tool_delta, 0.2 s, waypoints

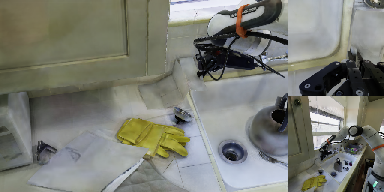R 205 835 873, -37 92 7, -91 -35 -22, 9. Camera 937, 0 74 67, 100 0 0

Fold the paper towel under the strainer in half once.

R508499493502501502491
